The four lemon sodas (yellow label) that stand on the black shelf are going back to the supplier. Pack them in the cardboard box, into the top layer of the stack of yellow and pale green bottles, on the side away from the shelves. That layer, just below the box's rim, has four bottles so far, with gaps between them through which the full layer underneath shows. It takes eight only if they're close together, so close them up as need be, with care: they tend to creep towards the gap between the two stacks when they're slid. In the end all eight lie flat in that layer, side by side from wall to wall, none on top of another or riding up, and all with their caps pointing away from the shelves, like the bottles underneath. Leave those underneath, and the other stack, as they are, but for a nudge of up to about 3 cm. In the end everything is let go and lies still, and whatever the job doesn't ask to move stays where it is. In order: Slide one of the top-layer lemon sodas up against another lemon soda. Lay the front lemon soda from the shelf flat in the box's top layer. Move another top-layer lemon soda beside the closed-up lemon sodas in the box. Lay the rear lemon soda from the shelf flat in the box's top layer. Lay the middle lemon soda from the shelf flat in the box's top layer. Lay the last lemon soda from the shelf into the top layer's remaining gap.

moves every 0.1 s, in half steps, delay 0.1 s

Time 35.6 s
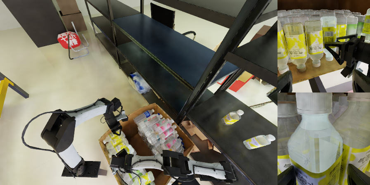C551 R468730281473588539447453571061 L465685310524592471553462424072

R510516504494502496500
R511518506494502496500
R524498495493506494500
R538480487494508491500
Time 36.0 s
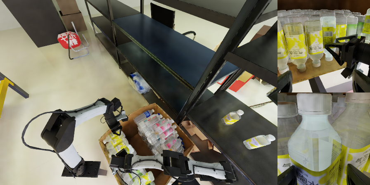C551 R468729281473588539447453570061 L465685310524592471553462424072

R555444470493510492518
R564406455493510494518
R581380465480512497508
R601376477467512498500
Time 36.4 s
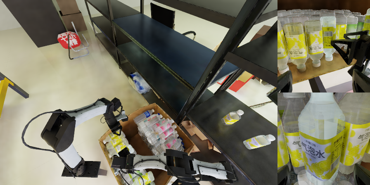C551 R476718278479590539448456573078 L465685310524592471553462424072

R634398500454520493500
R654422518444526490500
R668440526440532490500
R671446518438532490500
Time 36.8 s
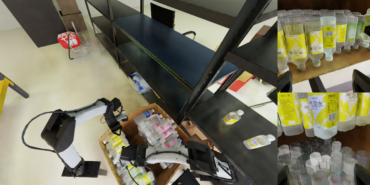C551 R493701282483595526454469583078 L465685310524592471553462424072

R667446502439532494500
R664446495442532500500
R662446491443532503500
R663448488446530504500
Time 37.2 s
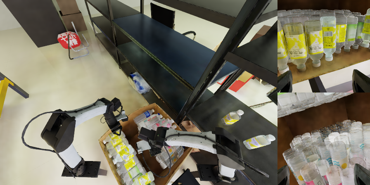C551 R523688291488599503473494596078 L465685310524592471553462424072

R660450485450530509500
R656452485452528515500
R651452485459530521500
R647454484464532523500
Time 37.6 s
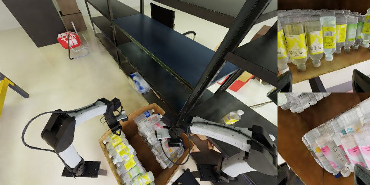C551 R550677297481598489495510599078 L465685310524592471553462424072

R643454479473534528500
R636456478478536530500
R630458476489540532500
R625458478496540534500
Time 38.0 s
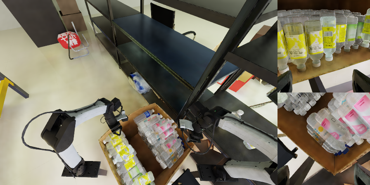C551 R577666301467594492521516597078 L465685310524592471553462424072

R620458478507542529500
R615456480515544526500
R611454481523546521500
R610448488528546517500
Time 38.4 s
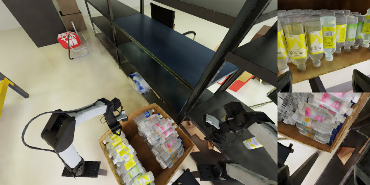C551 R600658301461591510548511587078 L465685310524592471553462424072

R610446495531546513500
R615442501533548513500
R622446498534548514500
R629448500537550517500
